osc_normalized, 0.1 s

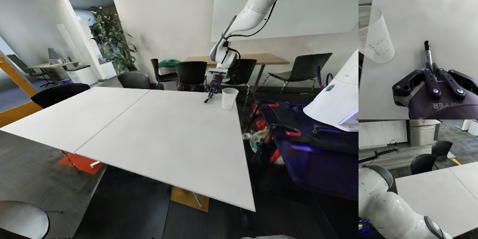R 467 -284 22, 26 74 -63, 94 -33 0, 15. Camera 457 499 404, 27 -74 -61, -96 -28 -8

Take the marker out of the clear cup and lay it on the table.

[0.000, 0.000, 0.000, 0.000, 0.000, 0.000, 1.00]
